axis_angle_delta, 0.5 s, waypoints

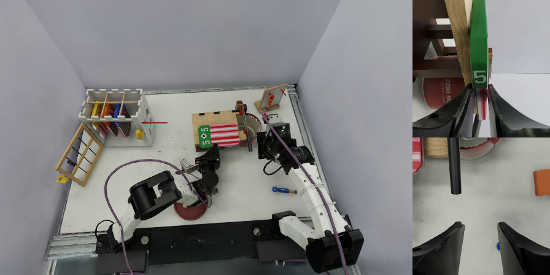R 279 -276 191, 64 3 -77, 6 -100 1, 39. L 334 -78 135, 100 3 0, 0 0 100, 14. Camera -99 -21 995, 49 -3 -87, -7 -100 -1

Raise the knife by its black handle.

right position: 0.0 0.0 0.0; gripper: 3.8
left position: 0.0 -0.3 0.6; rotation: 0.82 0.19 0.54 0.9; gripper: 0.0
